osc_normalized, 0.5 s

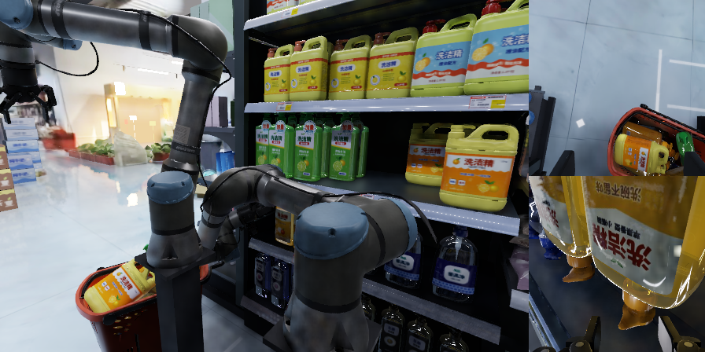R 496 221 199, 58 -70 42, 77 63 0, 52. L -184 667 530, 7 36 -93, 99 10 12, 88. Camera -396 -396 538, 77 60 -21, 61 -79 0

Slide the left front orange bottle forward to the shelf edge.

[-0.032, 0.014, 0.003, 0.002, -0.008, -0.047, -0.18, 0.000, 0.000, 0.000, 0.000, 0.000, 0.000, -1.00]
